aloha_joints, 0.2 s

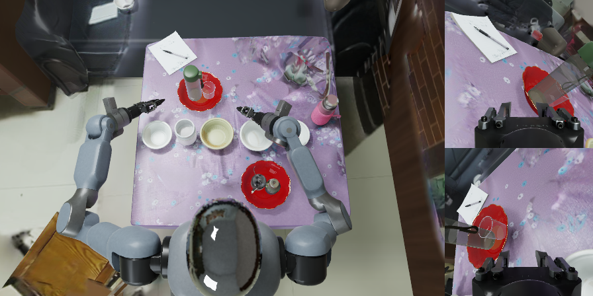R joints -38 62 7 101 113 -37 54, 576 -81 109, 56 49 -67, -15 -74 -66, 42. L joints 34 -43 -6 -71 -72 41 26, 637 271 84, 61 -63 -48, -29 -74 60, 42. Camera 14 2 1330, 31 0 -95, 0 -100 0
[0.599, -0.745, -0.100, -1.236, -1.252, 0.723, 0.450, 0.41, -0.669, 1.087, 0.129, 1.768, 1.964, -0.644, 0.940, 0.41]

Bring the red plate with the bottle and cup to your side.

[0.421, -0.819, 0.066, -1.046, -1.320, 0.719, 0.470, 0.41, -0.525, 1.182, 0.037, 1.581, 2.014, -0.601, 0.969, 0.41]
